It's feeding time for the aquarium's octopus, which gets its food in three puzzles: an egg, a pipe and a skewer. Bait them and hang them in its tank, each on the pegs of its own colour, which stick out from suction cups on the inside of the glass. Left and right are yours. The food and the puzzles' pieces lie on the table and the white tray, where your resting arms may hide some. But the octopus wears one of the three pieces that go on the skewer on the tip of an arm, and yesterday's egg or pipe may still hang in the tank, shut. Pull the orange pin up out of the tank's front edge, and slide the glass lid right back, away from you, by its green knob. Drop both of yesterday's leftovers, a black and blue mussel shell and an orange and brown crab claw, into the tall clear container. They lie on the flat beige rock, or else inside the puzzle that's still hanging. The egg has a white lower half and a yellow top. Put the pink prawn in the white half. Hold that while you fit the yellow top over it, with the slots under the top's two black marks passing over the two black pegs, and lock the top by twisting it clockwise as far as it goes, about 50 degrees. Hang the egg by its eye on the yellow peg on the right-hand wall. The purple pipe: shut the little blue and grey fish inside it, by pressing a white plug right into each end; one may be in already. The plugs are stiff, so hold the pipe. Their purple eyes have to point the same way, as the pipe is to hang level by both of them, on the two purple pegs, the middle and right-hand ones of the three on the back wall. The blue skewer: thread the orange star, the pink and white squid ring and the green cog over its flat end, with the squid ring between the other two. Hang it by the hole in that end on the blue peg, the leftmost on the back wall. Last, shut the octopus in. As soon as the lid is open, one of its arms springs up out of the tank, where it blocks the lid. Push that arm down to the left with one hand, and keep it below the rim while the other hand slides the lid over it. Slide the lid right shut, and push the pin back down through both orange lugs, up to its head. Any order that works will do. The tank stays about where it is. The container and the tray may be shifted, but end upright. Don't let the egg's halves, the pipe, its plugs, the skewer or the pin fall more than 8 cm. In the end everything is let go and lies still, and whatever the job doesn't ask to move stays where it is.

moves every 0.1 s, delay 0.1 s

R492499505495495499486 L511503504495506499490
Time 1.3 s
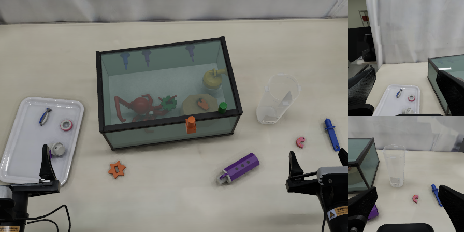C567 R573670302499538593600495504099 L420647297489504599598515511100

R484498509490490498486 L521505508491512497490
R477495514487486497478 L530506511487516496485
R475495516486485496484 L533506511486517496489
R473496517486484496476 L535507511485516496483
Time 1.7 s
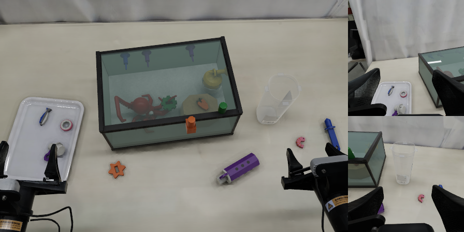C567 R568670305490547587599493515075 L426649300502514599599514496083

R472497517486483496483 L536507511484516497488
R470498518487482496482 L538508511483516498482
R467498519487481496490 L540508511483515499487
R466499520488481497495 L542509511484514500484
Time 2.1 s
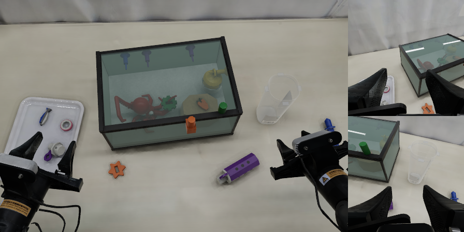C567 R558669311478561576594492534048 L438651303521532593596510475061

R466499520489481498500 L543509510484514501489
R475500514493486498500 L532506507489509501494
R476499513494487499500 L532506507490508502500
R475500514494486499500 L536508508489508503500
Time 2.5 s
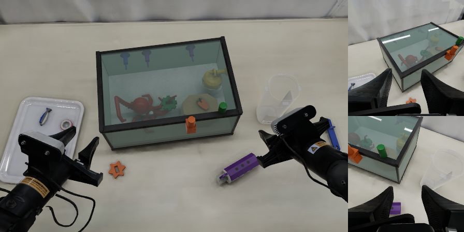C567 R548669316467570564586494551045 L451654306534546582591504459047

R474499515495486499500 L536508508489508504500
R473500515495485500500 L538508509490507504500
R473500514495485500500 L539509509491507504500
R472500514496485500500 L540509509491507504500
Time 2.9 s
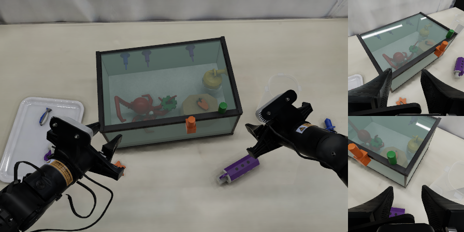C567 R541669321460574554578496563045 L463657309540557572587502450047

R472500514497485501500 L541509509492506504500
R472500515497484502500 L542510508492505505500
R472500515498484502500 L542510508493504504500
R480499509498489502500 L541510508494504504500
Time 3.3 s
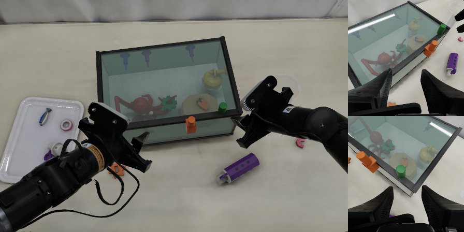C567 R532669327451575545566499575045 L477661313542566562583501444047

R489499503499494501500 L541510508495503504500
R494500499499497501500 L538510507495502504500
R496500499 L527507505497501503500
R496500499 L522507504498501502500
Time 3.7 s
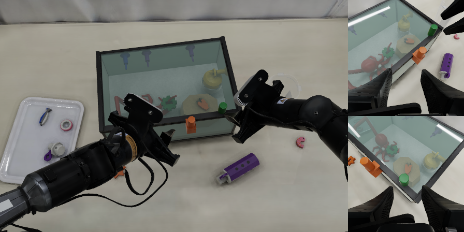C567 R529669328448575541562499579045 L490664315542571557580500440047

R497500499 L520506504
R498500499 L520506504498500501500
R498500499 L517505503
L514504503
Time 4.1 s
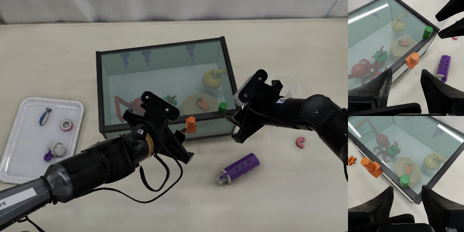C567 R529669328448575541561500579045 L496666317541573555580500440047

L511503502499500502500
L510503502
L510503502
L510504502
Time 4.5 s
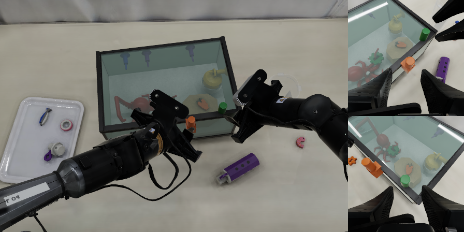C567 R528669328447575540561500579045 L500667317541574554580500440047

L509503502
L506502502
L503501501
hold
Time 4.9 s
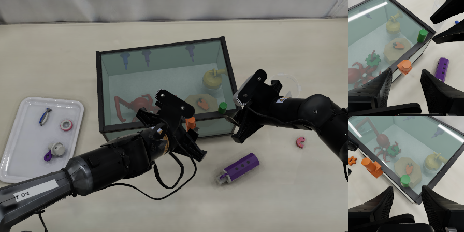C567 R528669328447575540561500579045 L502667318541574554580500440047

hold
hold
hold
hold
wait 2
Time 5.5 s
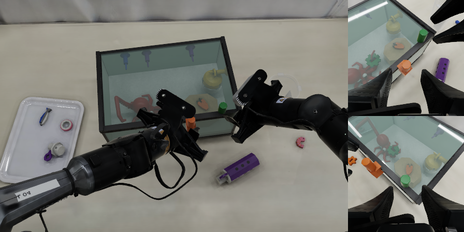C567 R528669328447575540561500579045 L502668318540574554580501440047

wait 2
R495506504 L505509507
R490512507 L510518514
R488515509 L512520515
R490514512502500500500 L511516514
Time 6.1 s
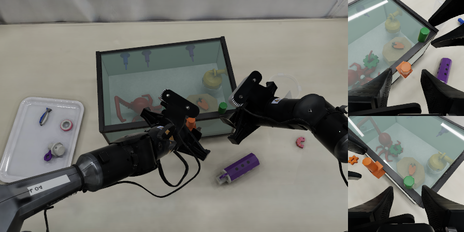C567 R526672328446575538560502580045 L504672320539575554580502440047

R492511512 L507507509
R494509511 L504501506
R497504509 L502498503
R500501506 L501498502
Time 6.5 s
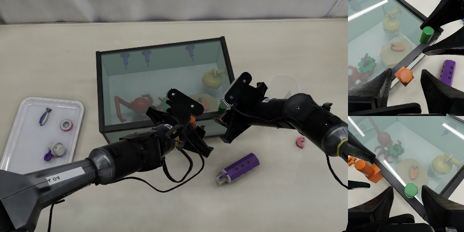C567 R522676330446575537559502581045 L506675322539575554580502439047

R502499505 L501498502500500499460
R502499504 L501498502500500499460
R502499504 L501499502500500499468
R502499504 L500500501500500499485
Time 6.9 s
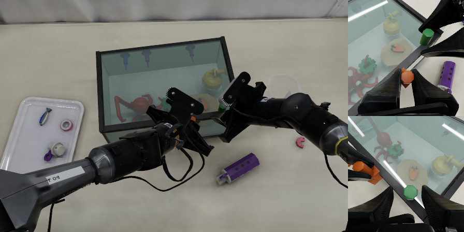C567 R522676331446575538559502581045 L506675323539574554580502440016

R502499503 L500500500500500499485
R502500502 L500500500499500499485
R501500501500501500460
R501500500500501500460
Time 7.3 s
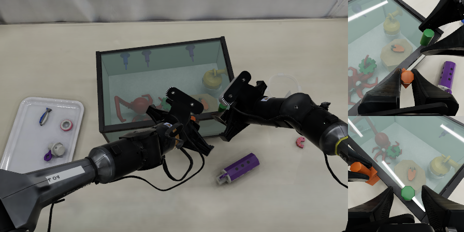C567 R522676332446575539560501580038 L506675323540574554580501440016

R501500500500501500470
R500500500500500500483
R500500500500500500483
R500500500500500500483
L500488499
L500476499
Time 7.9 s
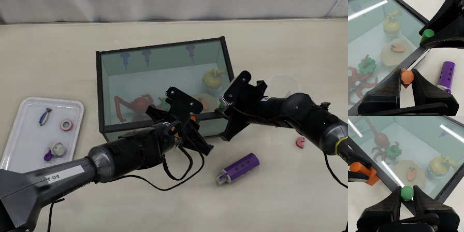C567 R523676332446575540560500580018 L506675323540575553580501439016

L500465500
L499458499
L499469499
L500481498
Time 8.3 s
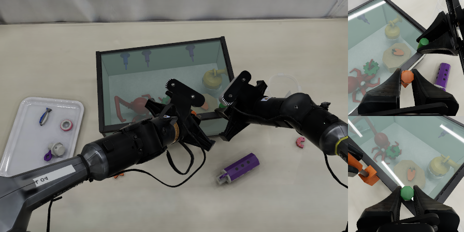C567 R523676332446575540560500580018 L506666323540575553579501439016

L499492498
L497497498
R499500511 L497496498
R498499523 L497496498
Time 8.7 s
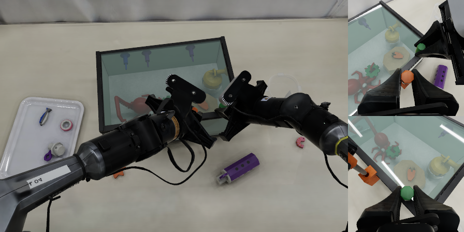C567 R523676332446575540560500580018 L506664323541574553579501439016

R496499535 L498496498
R495498541 L499497499
R496498542
R495498542
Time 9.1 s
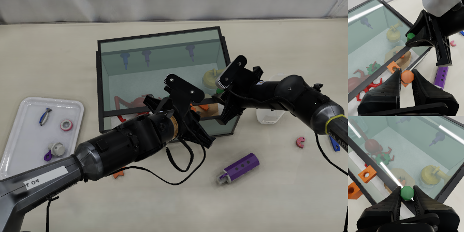C567 R521676343447575540560500580018 L506663323540575553580501439016

R495498542
R495498543
R497498529
R497498529 L501503500
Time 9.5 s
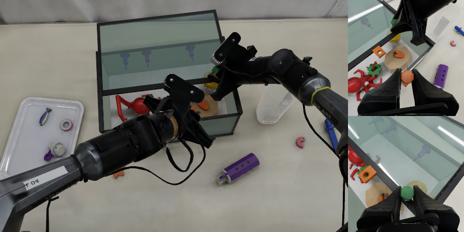C567 R519676357447575540560500580018 L505663323540575553580501439016

R496498533 L501507500
R495497540 L501509500
R497498528 L501509500
R497498528 L500515499
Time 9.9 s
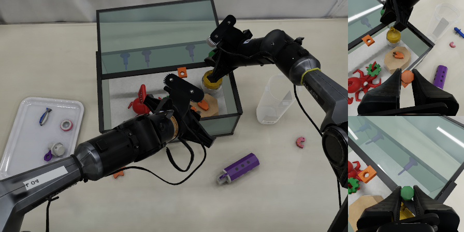C567 R517676369447575540560500580018 L506663323540574554580500440017

R496497530 L500520499
R496497532500500500490 L500522499
R497498522 L500519499
R498498518 L500520499
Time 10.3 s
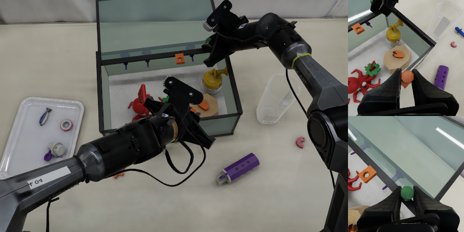C567 R516676379447575540560500580018 L506666323541574554580499441017

R498498517 L500521499
R498498517 L500522499
R498498514 L500521499
R498498508 L500517499
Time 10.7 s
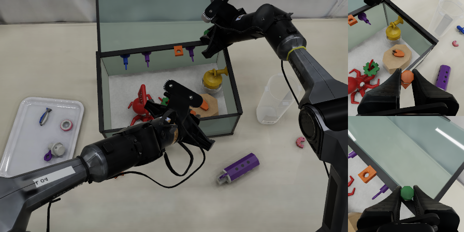C567 R515676385447575540560500580018 L506668323541573555581500441017

R499498503 L500520498
R499498500 L501523498499502502490
L501525498499502502490
R499498500 L501528498498502503490
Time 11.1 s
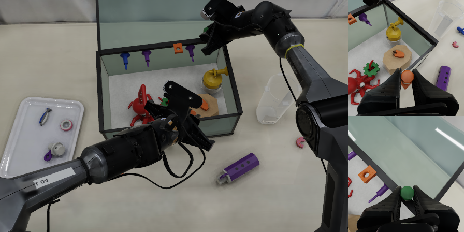C567 R515676387447575540560500580018 L506668324541572556581500441017

L500531497498502503490
L500531497497502504490
L499530496497502504490
L499530496496502505490
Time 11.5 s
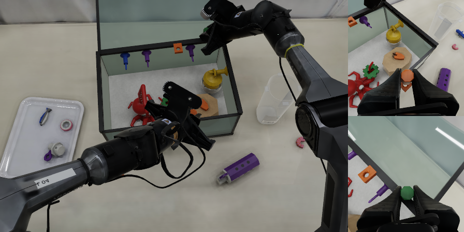C567 R515676387447575540560500580018 L506668324542570557581500441017

L498530496496502505490
L498530495496502505490
L497530495496501505490
L497530495495501505490
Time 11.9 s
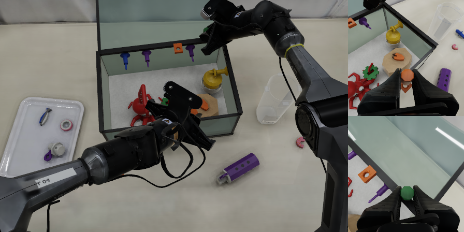C567 R515676387447575540560500580018 L507668324543570558580500441017

L497530495495501505490
L497530495495502506490
L497520496498501503490
L497510496500500501490
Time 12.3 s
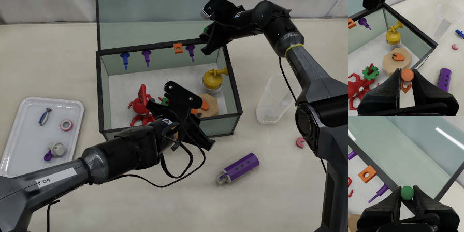C567 R515676387447575540560500580018 L507668324543570558580500440017

L497502497502499499490
L497494497505500499490
L497495497504501499490
L498497498
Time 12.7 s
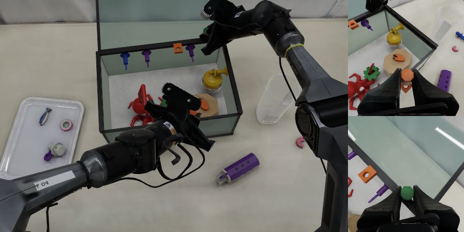C567 R515676387447575540560500580018 L506667324543567560581500441017

L498503498
L499506497
L499506497
L499506497
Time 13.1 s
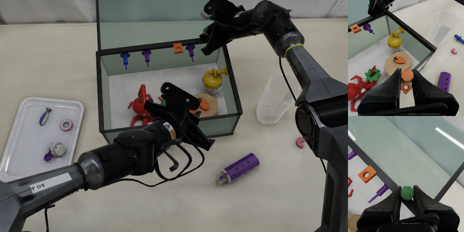C567 R515676387447575540560500580018 L506666325544565562581501441017

L499504497
L500503498
hold
hold
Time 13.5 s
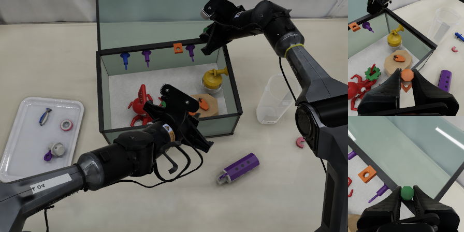C567 R515676387447575540560500580018 L506667324544566561580501441017

hold
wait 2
L500502499
L500505498500500501490
L500508499
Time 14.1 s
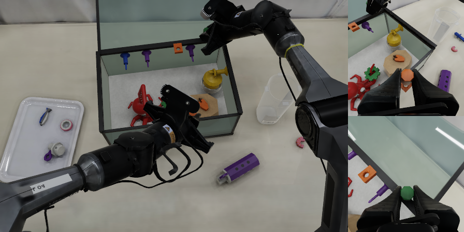C567 R515676387447575540560500580018 L506667324544566561580501440017

L501511500
L501516501
L500518501
L500518501
